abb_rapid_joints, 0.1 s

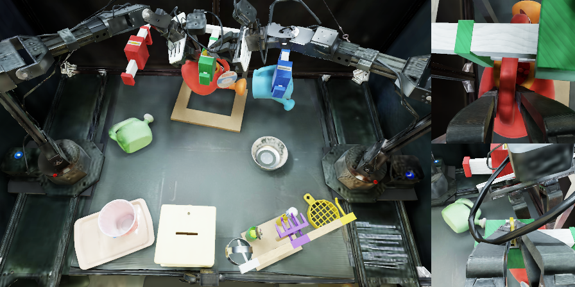R joints -36 -3 13 65 25 -71, 233 12 314, 17 92 -35, 98 -18 0, 3. L joints 42 6 0 -22 48 56, 298 50 229, 15 -62 -77, -98 2 -21, 15. Camera -317 -1 840, 45 -1 -89, 2 -100 2
T_ROB_R: MoveAbsJ [-36.2,-3.2,12.7,64.7,25.4,-70.7], vmax, fine, tool0;
T_ROB_R: g_MoveTo 2.8;
T_ROB_L: MoveAbsJ [42.0,6.2,-0.2,-22.4,48.4,55.6], vmax, fine, tool0;
T_ROB_L: g_MoveTo 15.3;

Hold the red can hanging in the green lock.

T_ROB_R: MoveAbsJ [-36.1,-3.4,13.0,65.6,25.2,-71.5], vmax, fine, tool0;
T_ROB_R: g_MoveTo 16.5;
T_ROB_L: g_MoveTo 0.0;
